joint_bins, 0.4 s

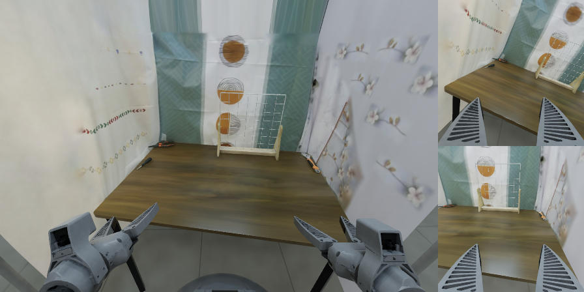R joints -144 4 9 -166 4 -25 7, 208 -259 165, 92 1 -39, 1 -100 1, 119. L joints 141 -18 -10 -167 -17 30 -12, 214 262 176, 94 1 -35, 12 -94 31, 119. Base. Camera -121 26 594, 87 0 -50, 1 -100 1

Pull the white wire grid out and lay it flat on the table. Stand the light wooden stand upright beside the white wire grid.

128 128 128 128 128 128 128 251 128 128 128 128 128 128 128 253 143 133 127
